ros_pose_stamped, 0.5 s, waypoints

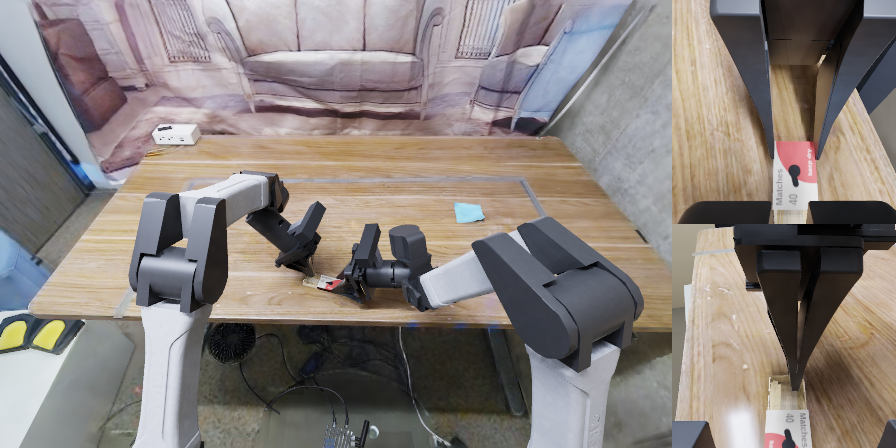R 375 33 14, 25 90 -35, 96 -27 -2, 29. L 403 102 20, -21 -68 -70, -96 26 4, 0. Camera -14 25 626, 69 2 -73, 2 -100 -1
right_pose: {position: {x: 0.3747, y: 0.0325, z: 0.0137}, orientation: {x: -0.657, y: -0.492, z: -0.450, w: 0.350}}
right_gripper: {position: 0.0295}
left_pose: {position: {x: 0.4030, y: 0.1017, z: 0.0203}, orientation: {x: 0.566, y: -0.729, z: 0.219, w: 0.317}}
left_gripper: {position: 0.0000}

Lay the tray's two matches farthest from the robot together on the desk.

right_pose: {position: {x: 0.3748, y: 0.0323, z: 0.0138}, orientation: {x: -0.657, y: -0.492, z: -0.450, w: 0.351}}
right_gripper: {position: 0.0000}
left_pose: {position: {x: 0.4018, y: 0.1016, z: 0.0203}, orientation: {x: 0.564, y: -0.728, z: 0.222, w: 0.319}}
left_gripper: {position: 0.0087}
